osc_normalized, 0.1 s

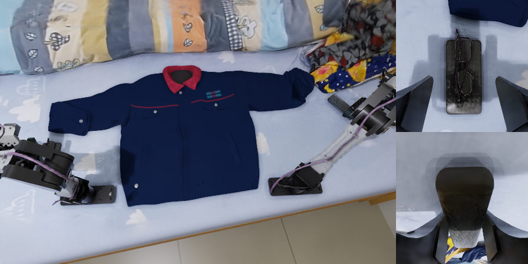R 310 -711 31, -1 1 -100, -56 83 1, 42. L 152 593 113, 78 0 -62, -1 -100 0, 86. Camera -209 -18 964, 44 -2 -90, -4 -100 0

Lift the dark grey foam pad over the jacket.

[0.000, 0.000, 0.000, 0.000, 0.000, 0.000, 1.00, 0.000, 0.000, 0.000, 0.000, 0.000, 0.000, -1.00]
